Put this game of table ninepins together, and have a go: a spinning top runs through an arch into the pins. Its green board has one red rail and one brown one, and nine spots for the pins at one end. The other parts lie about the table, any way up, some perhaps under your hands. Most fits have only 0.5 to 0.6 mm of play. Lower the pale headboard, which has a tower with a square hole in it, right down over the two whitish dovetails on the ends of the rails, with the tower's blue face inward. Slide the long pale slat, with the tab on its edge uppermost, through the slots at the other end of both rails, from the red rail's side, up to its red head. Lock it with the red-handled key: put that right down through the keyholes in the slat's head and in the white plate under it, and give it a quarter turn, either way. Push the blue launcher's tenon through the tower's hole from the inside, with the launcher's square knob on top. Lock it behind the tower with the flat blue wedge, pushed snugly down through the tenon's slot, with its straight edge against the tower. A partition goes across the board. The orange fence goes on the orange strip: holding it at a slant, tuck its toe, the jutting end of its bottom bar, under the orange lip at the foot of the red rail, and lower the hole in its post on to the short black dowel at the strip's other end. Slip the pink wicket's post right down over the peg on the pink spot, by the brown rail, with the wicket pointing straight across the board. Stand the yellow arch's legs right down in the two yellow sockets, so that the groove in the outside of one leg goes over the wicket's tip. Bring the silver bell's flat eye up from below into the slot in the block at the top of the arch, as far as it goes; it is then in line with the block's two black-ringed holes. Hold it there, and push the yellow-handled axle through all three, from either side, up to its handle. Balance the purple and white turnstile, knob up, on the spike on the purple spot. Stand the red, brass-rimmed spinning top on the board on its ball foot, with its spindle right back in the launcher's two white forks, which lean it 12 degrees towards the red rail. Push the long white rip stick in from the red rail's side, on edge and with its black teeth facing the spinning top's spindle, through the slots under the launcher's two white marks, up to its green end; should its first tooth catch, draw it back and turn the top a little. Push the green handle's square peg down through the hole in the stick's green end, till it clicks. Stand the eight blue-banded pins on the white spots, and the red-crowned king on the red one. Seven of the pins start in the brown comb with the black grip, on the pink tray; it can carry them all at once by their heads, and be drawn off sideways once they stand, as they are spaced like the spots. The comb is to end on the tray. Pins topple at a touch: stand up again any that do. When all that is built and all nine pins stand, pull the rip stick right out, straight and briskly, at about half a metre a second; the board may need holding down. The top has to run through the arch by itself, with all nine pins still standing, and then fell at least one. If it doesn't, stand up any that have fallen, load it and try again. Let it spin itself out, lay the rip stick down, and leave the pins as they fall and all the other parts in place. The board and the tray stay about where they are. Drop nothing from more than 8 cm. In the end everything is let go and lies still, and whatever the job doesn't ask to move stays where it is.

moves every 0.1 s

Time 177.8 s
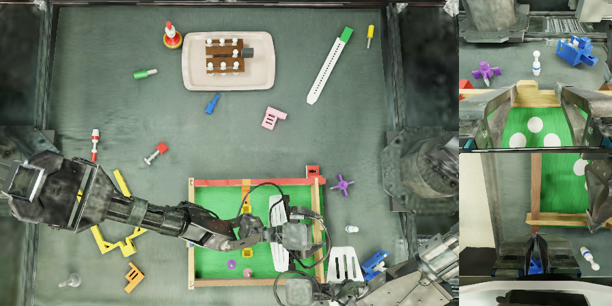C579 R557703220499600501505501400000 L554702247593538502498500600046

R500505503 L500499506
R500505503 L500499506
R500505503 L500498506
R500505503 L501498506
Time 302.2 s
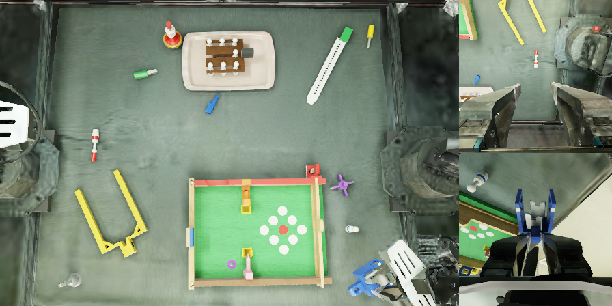C579 R570691219465592485450495587014 L426634279499600500600501500036

R459481493497510500490
R457483495497510500490
R457484497498509501490
R457486499498509501490
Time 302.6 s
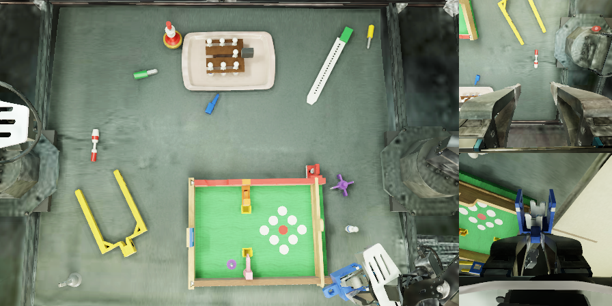C579 R557687219464593489461496592014 L426634279499600500600501500036

R457486501497508501490
R456488503497508501490
R456488505497508501490
R456488507498508502490
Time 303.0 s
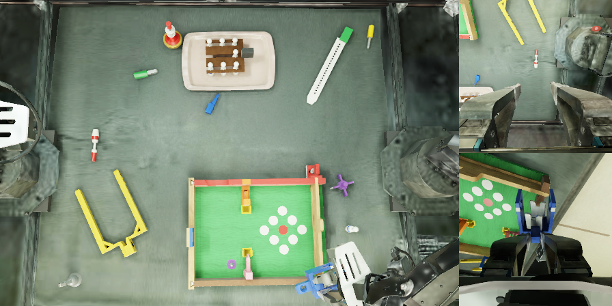C579 R543686220464593491469497595014 L426634279499600500600501500036

R456489509498508502490
R456489510497508502490
R457491513497508502490
R457491515498507502490
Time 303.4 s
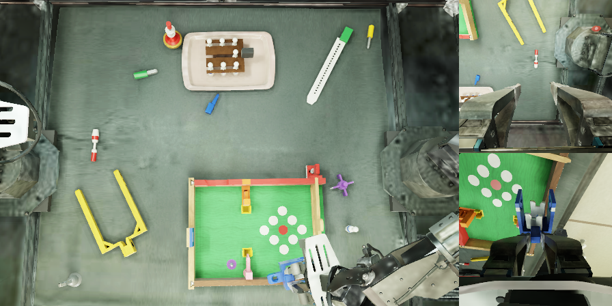C579 R529685225464593494479498598014 L426634279499600500600501500036

R458491515498507502490
R459492517498507503490
R460493519498507503490
R460493520497507503490
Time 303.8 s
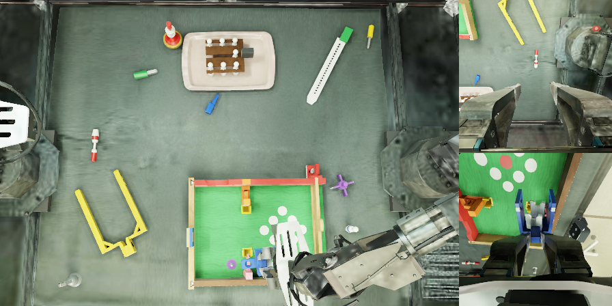C579 R516686232464593497487498599014 L426634279499600500600501500036

R460494520497506503490
R461494521498506504490
R465494519498506504490
R469495515498504504490
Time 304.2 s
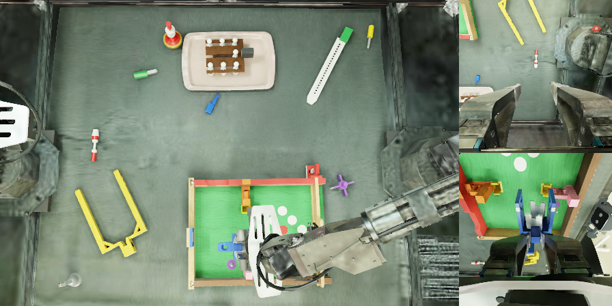C579 R505688239463593498494499600014 L426634279499600500600501500036

R474495512498503504490
R477495509498503504490
R482493506498502504490
R486495502499501503490
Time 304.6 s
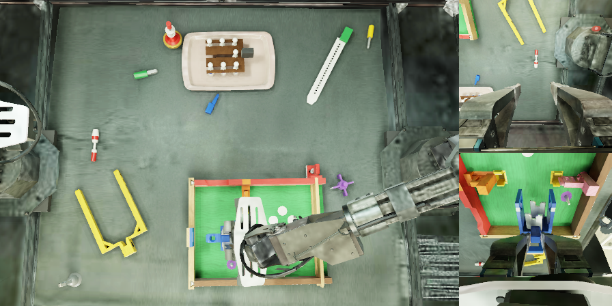C579 R500690243463593499497500600014 L426634279499600500600501500036

R489496500
R490496499
R491496499499500503490
R491495499
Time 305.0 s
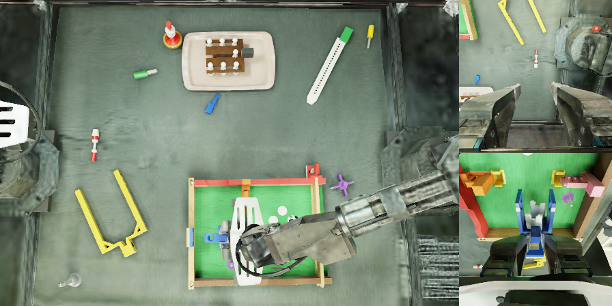C579 R499693242464593499497500600014 L426634279499600500600501500036

R491496500
R491494500
R492491500
R493490500
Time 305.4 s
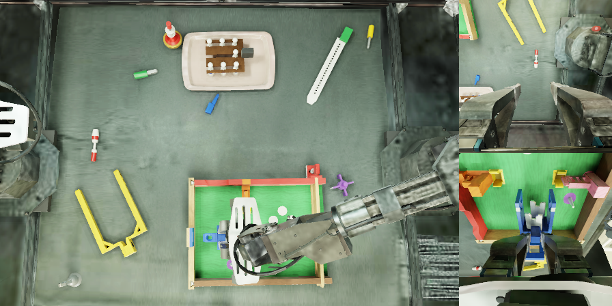C579 R498695243464593499497500600014 L426634279499600500600501500036

R493489500
R494489499
R494488499
R495490499
R496491500
R497492500
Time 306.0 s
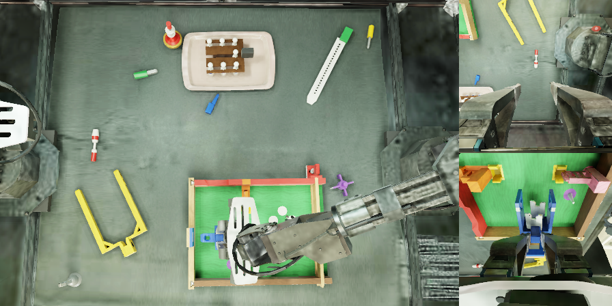C579 R497694243462593499497500600014 L426634279499600500600501500036

R498493499
R500497499
hold
hold
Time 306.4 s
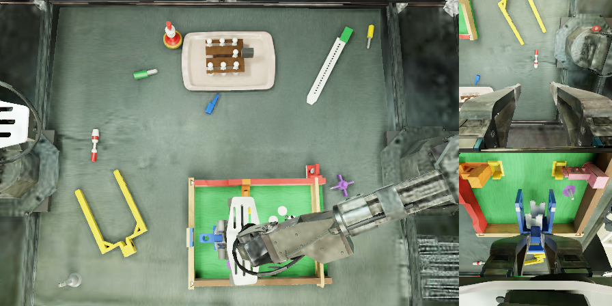C579 R496692242461592498497500600014 L426634279499600500600501500036

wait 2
R498500498
R496499496501501501490
R494500499
R494502501
R495505502500501499490
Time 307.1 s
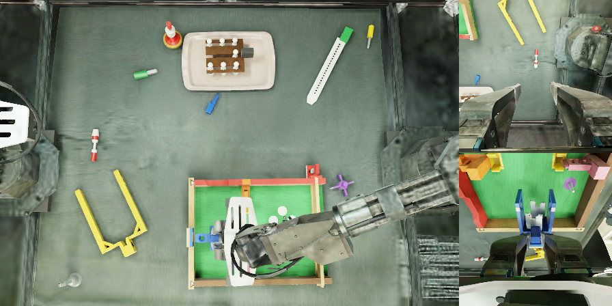C579 R495690242459591499498500600014 L426634279499600500600501500036

R496506502
R497507501
R499507501
R499507501
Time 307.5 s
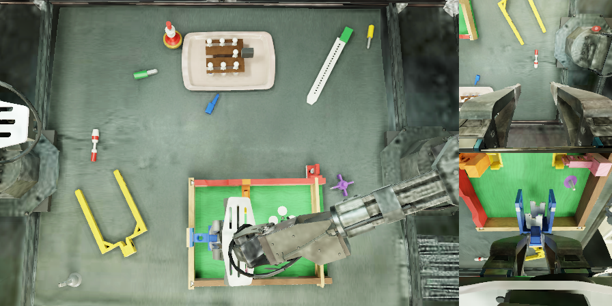C579 R494691243459591499498500600014 L426634279499600500600501500036

R499506501
R499506501
R499505501
R500503501
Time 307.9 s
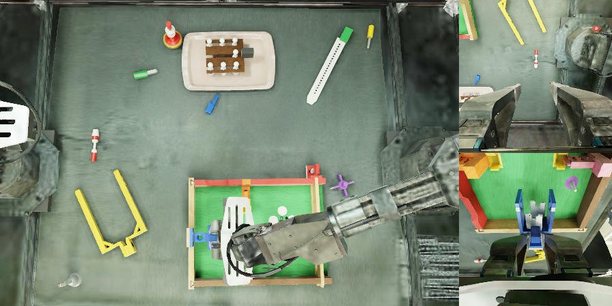C579 R493692243460592500499500600014 L426634279499600500600501500036

R499501500
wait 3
R499500500
R498500500
R496500500
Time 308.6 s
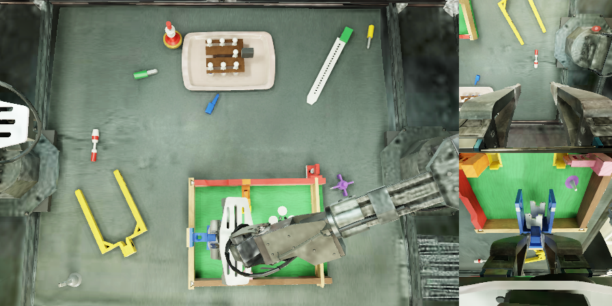C579 R493692243460592500499500600014 L426634279499600500600501500036

R495500500
R496500500
hold
hold
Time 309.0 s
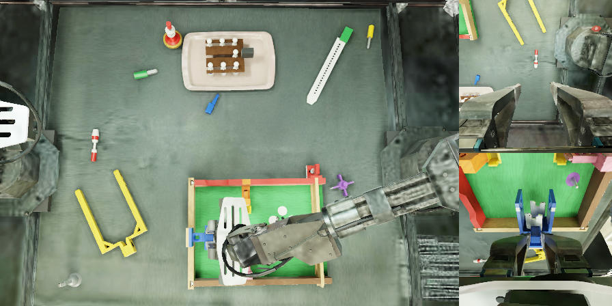C579 R492692243460592500499500600014 L426634279499600500600501500036

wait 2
R498500500
R495499501
R493499501
R492498500
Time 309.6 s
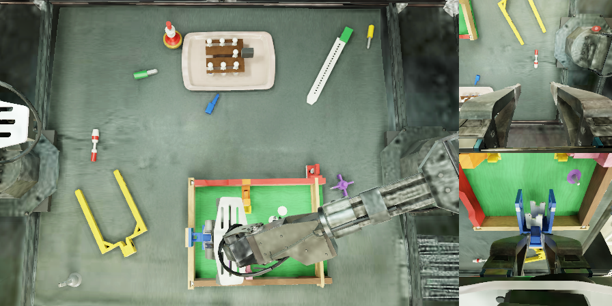C579 R490693243461592500499500600014 L426634279499600500600501500036

R493499501
R492498501
R491498500
R492498500
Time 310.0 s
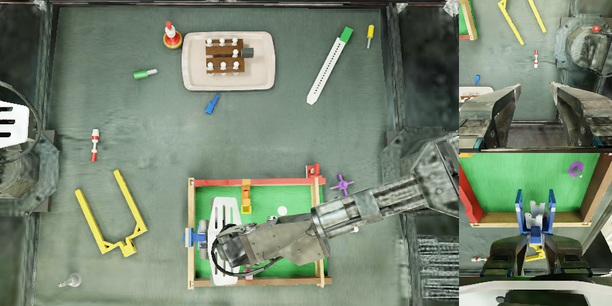C579 R488693243461592500499500600014 L426634279499600500600501500036

R494498501
R495498501
R496498501
R497498500
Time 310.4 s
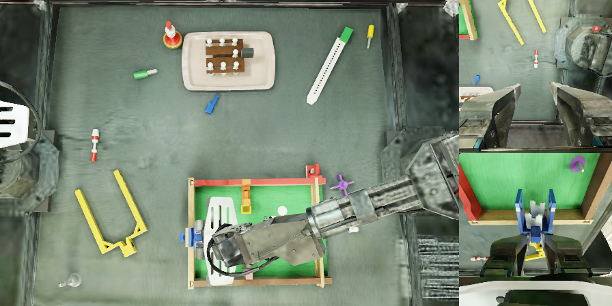C579 R486692243461592500499500600014 L426634279499600500600501500036

R497498500
R497499500
R497499500
R498498500
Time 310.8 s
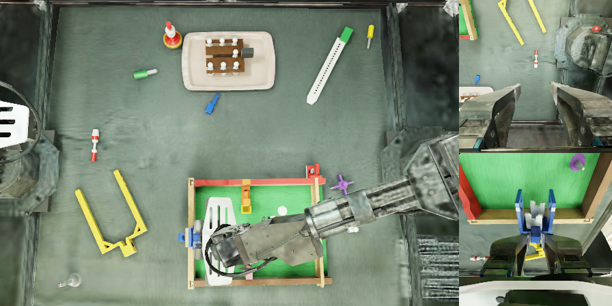C579 R486692243461592500499500600014 L426634279499600500600501500036

R498499500
R498499500
R498499500
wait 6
R498499499
R498499499
R497499500
R497499500
R497499500
R497499500
R497499500
R497499500
R497499500
R497499500
R497499500
R497499500
R499499499
hold
R500499498
R501498498
R501498498500499500514
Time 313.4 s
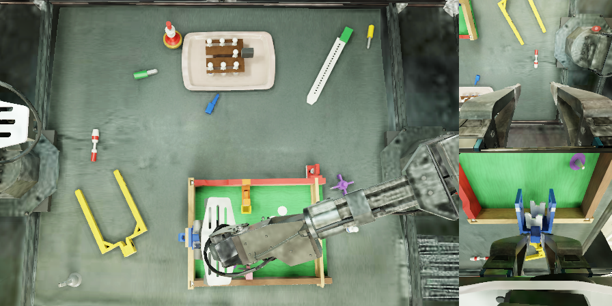C579 R485692243461592500499500600015 L426634279499600500600501500036

R501498498500499500509
R501498498500500500506
R501499499
R502500499
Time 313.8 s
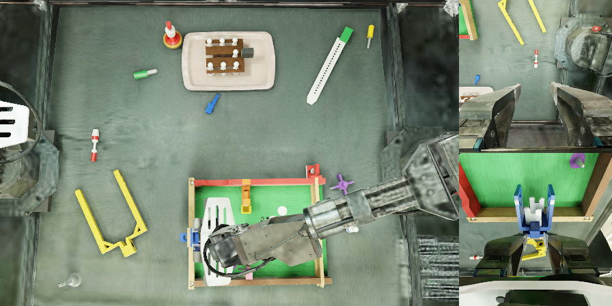C579 R485692243461592500499500600023 L426634279499600500600501500036

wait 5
R504481497499499501500 L510510504501500501500
R508461494499499502500 L521521508502499503500
R512451503495511502500 L535530513503500502500
R514452512490523501500 L543533516504501501500
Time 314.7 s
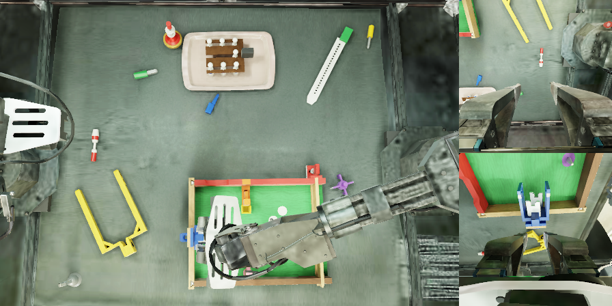C579 R488682243461592500507503600023 L435641281497600502600503500036

R519465518488531499500 L545535518505502499500
R522474521487534497500 L545537519505503499500
R523478521487536497500 L543539521505504499500
R523479520487536497500 L541540523505504499500
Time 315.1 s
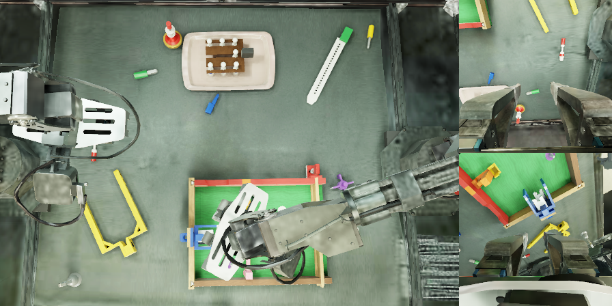C579 R495671250464593502549518585023 L451654288498600508600502495036

R524481519487536497500 L539542524506505498500
R524482518487536497500 L537543524506505498500
R524483518487536497500 L534544524506506498500
R525484517488536497500 L531545524505507499500
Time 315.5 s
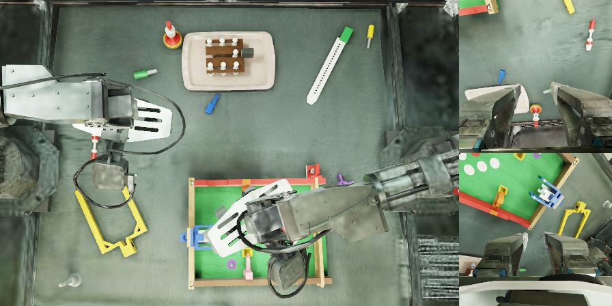C579 R502664256467594503582527551023 L464669295500599514599502488036

R525484516488537498500 L528547525505508499500
R526485516488537498500 L527548525505508499500
R526487515488537498500 L524549525505508499500
R526487515489537497500 L521550525504509499500
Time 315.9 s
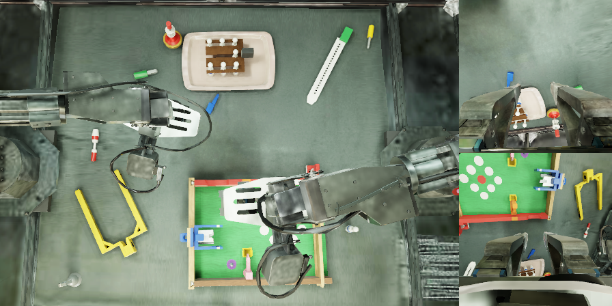C579 R511657261471595504596529503023 L474688303502598519597503477036

R527488514489537497500 L518549523504510499500
R527488513489536497500 L516547522503509499500
R527489512490536498500 L516535517503509497500
R527490512490537498500 L517525514503509496500
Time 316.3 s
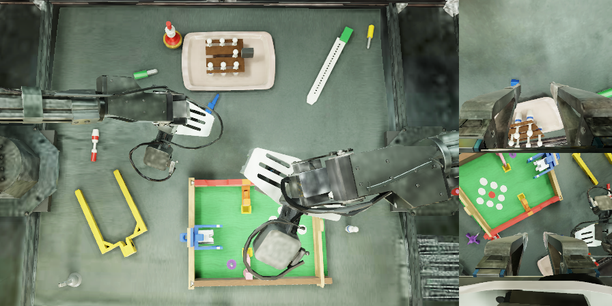C579 R520651266475597505586525455023 L481704309505597522594502466036

R528491511490537497500 L511511509502506496500
R528492511490537497500 L505502506502502498500
R528492511491538497500 L500497504
R528492510491538497500 L499496503
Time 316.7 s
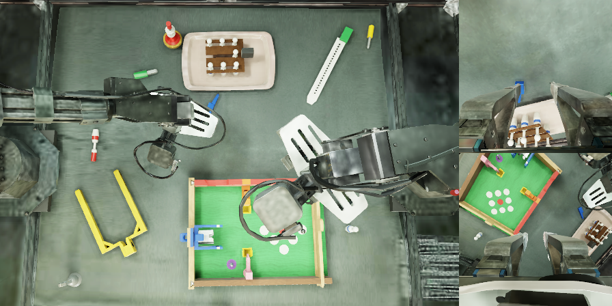C579 R530646270479598505554516418023 L483707310508597524593502462036

R528493510492537497500 L500495503
R528494509492537497500 L500495502
R529495509492537497500 L500496502
R529496508493537497500 L500496502
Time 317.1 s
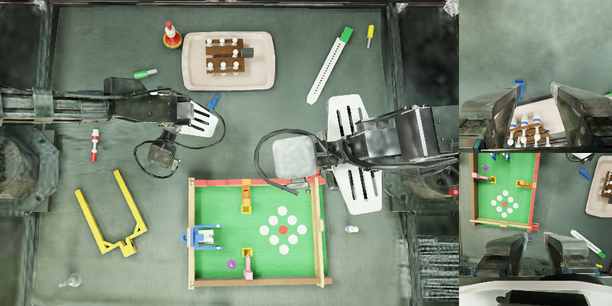C579 R540642273483598505510507401023 L483706310508597524593502463036

R529496508493537496500 L499497501
R528496507493537496500 L499497501
R528497507494538496500
R529498506494538496500
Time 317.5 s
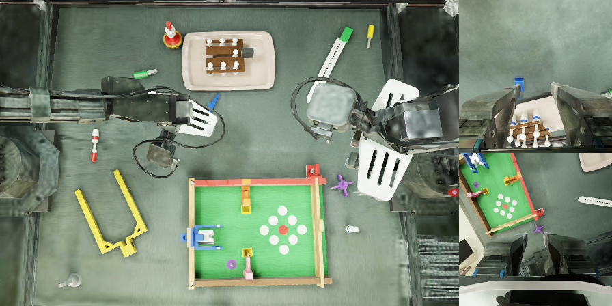C579 R550638276487599504462499408023 L482705311508597524593501463036

R529499505494537496500
R528500506495538495500
R528500505495538495500
R528500505495537495500
